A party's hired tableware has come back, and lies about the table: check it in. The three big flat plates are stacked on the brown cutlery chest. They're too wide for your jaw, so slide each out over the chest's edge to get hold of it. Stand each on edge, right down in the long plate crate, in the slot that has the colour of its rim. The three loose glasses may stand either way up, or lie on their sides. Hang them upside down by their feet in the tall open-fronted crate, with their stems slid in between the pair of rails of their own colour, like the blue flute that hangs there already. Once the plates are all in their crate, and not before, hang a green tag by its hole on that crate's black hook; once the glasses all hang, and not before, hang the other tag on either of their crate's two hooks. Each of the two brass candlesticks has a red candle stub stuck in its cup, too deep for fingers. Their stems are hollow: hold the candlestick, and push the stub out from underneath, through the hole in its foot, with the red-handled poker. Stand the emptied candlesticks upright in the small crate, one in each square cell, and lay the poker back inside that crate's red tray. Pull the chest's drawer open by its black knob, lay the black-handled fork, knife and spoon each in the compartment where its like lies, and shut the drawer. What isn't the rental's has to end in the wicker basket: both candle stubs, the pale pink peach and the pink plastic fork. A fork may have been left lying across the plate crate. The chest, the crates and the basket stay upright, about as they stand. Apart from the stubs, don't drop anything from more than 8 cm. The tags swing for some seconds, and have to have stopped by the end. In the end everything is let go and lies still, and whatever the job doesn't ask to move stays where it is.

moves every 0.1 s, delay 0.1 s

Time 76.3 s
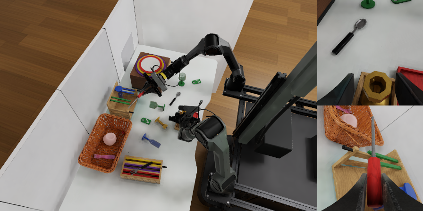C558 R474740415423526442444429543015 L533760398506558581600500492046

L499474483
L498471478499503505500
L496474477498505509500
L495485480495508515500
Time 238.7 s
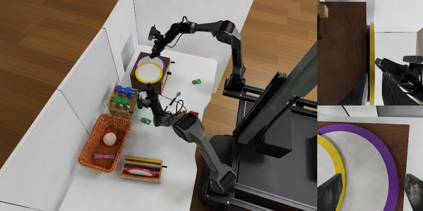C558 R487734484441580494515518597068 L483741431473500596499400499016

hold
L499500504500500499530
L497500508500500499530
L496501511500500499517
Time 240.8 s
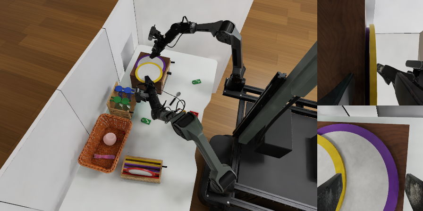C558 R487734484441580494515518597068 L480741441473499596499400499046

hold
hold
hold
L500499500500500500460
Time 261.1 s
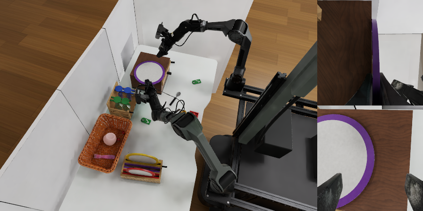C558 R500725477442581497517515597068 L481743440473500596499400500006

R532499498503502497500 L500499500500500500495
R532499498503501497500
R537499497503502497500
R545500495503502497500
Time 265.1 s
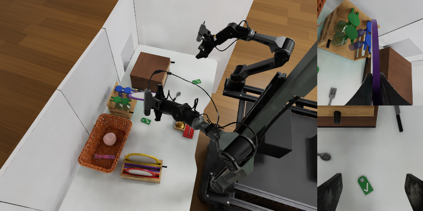C558 R554718470449585515528500596068 L486708385442556560506430571006

L498470461487499506495
L498470460487500506495
L498471459486500506495
L498477471491500505495
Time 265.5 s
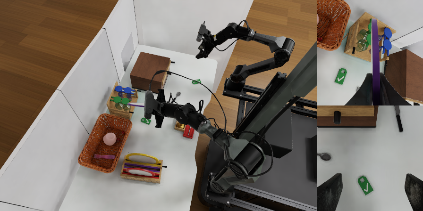C558 R554718470449585515528500596068 L486703372440563549507443582006

L499478471491500505495
L499478467490501505495
L499475460488501506495
L498478470492501505495
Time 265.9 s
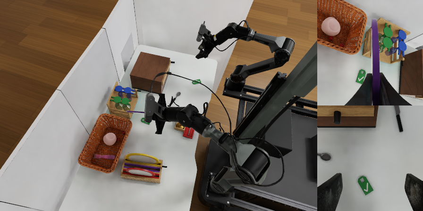C558 R554718470449585515528500596068 L486699361439568540508455589006

L499479470492501505495
L500479466490501505495
L501478460488501505495
L500481471492500504495
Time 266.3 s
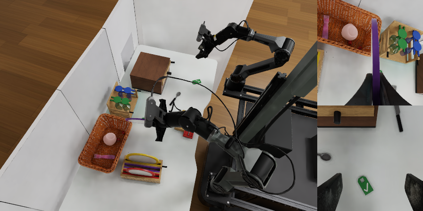C558 R554718470449585515528500596068 L487695349438571532509466594006

L501482470492500504495
L501482466491500505495
L502481465490501505495
L503482461488500506495
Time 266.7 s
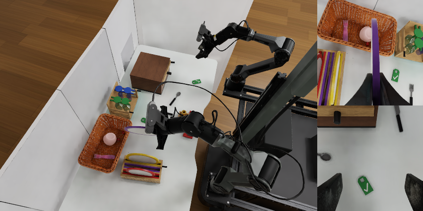C558 R554718470449585515528500596068 L488692339437574524509477597006

L503485459487500505495
L502487467490500505495
L502498468489500504495
L502508468488501503495
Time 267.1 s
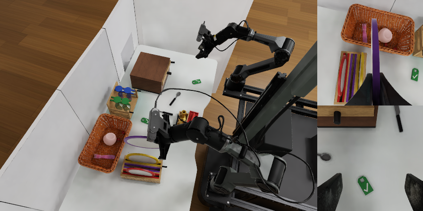C558 R554718470449585515528500596068 L489689327435574515509488599006

L501522473488501501495
L498530479490502500495
L495532490494502500495
L493533497497503501495
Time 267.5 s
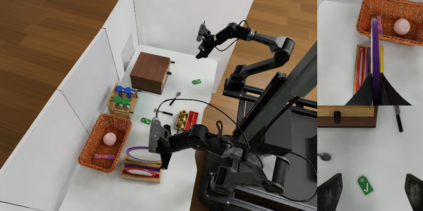C558 R554718470449585515528500596068 L491698319437578507509499600006

L488531501499503502495
L485529503500503502495
L484525504500502502495
L484521504
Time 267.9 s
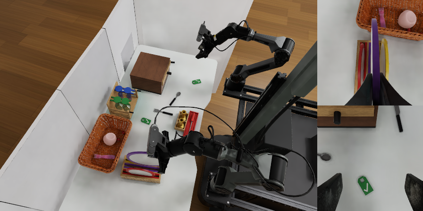C558 R554718470449585515528500596068 L489709318438578507511500599006

L484516504
L485512502
L486510501
L488508500
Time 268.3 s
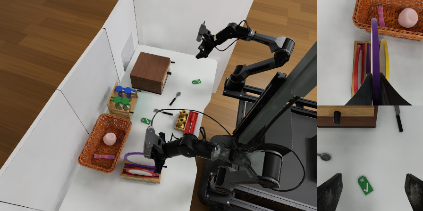C558 R554718470449585515528500596068 L485715320438578508511499599006

L489507500
L490507501
L490507501
L490507501
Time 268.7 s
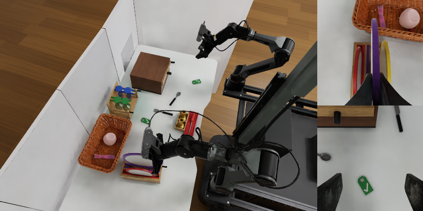C558 R554718470449585515528500596068 L483718320438578508511499599006

L492504500
L494502500
L495500499
L496500500
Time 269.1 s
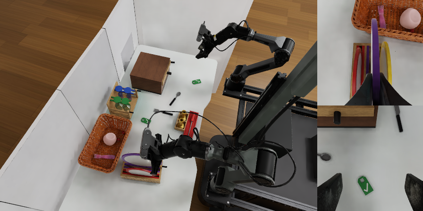C558 R554718470449585515528500596068 L482719320438578508511499599006

L496500500
L496500500
L496500500
L498500500
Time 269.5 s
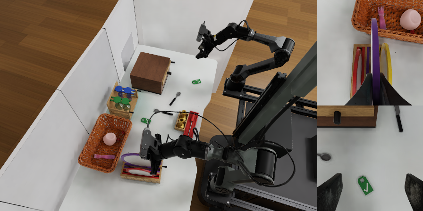C558 R554718470449585515528500596068 L482719320437577508511499599006

hold
hold
hold
hold
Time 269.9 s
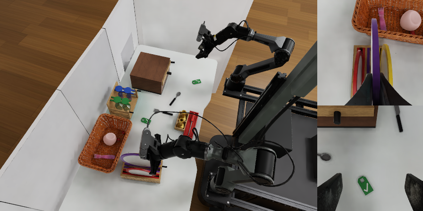C558 R554718470449585515528500596068 L481719320437577508512500599006

L500502500
L500504500
L500505500
L500505499
L499506500
L499508500
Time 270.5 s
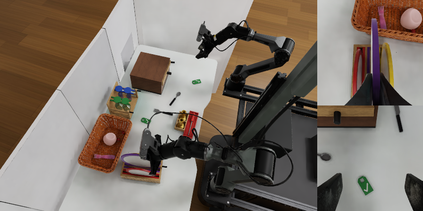C558 R554718470449585515528500596068 L481721320437577508513500599006

L499510500
L500512500
L500514500
L500516500
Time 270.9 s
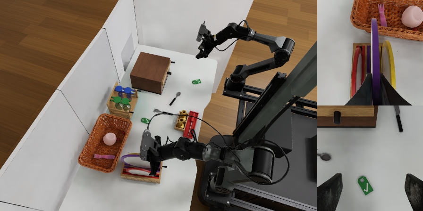C558 R554718470449585515528500596068 L481724320437577508513501599006

L500517500
L499516500
L499513500
L499508500
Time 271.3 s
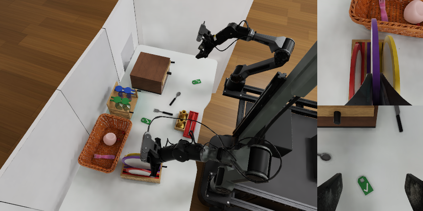C558 R554718470449585515528500596068 L481730320437577507513501599006

L500506500
L500507500
L500508500
L500509500
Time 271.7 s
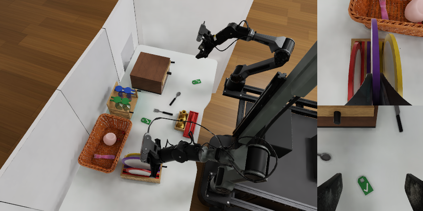C558 R554718470449585515528500596068 L481732320437577507512501599006

L500508500
L501505500
L501503500
hold
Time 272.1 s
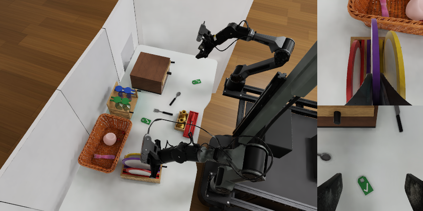C558 R554718470449585515528500596068 L481734320436577507512501599006

hold
hold
R488507497500500499469 L500500499501500499514
R476515494499500499469 L500501499501500499512
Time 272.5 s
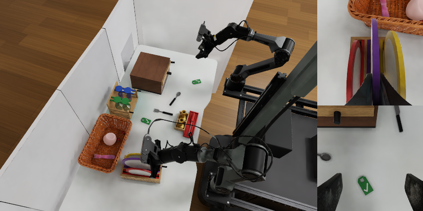C558 R554718470449584515528500596062 L481734320436577508512501599007

R467521493499500499481 L500500500500500499509
R464526492
R464527491499500498500
R465526490 L501501498
